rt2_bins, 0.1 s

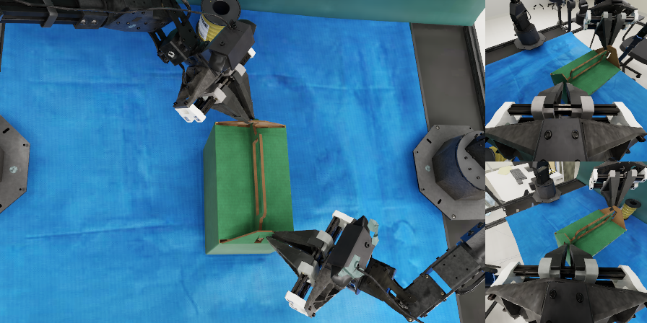R -154 -22 187, 51 70 -50, 81 -58 0, 0. L 50 17 189, -52 -70 -50, -80 60 0, 0. Camera -249 189 892, 29 -22 -93, -5 -98 21

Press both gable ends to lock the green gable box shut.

0 129 128 128 128 128 128 255 126 128 127 128 128 128 255
